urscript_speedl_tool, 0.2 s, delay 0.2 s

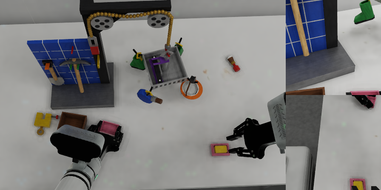R 212 732 190, -57 82 -2, -5 0 100, 24. L -86 778 241, 21 64 73, 96 0 -28, 43. Camera 794, 0 92 40, 100 0 0

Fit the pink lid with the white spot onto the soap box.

speedl(in_tool([0.098, 0.001, -0.024, -0.33, 0.58, 0.15]), a=5) # right
rq_move(68) # right
speedl(in_tool([0.102, 0.029, -0.080, -0.19, 0.10, -0.28]), a=5) # left
rq_move(125) # left
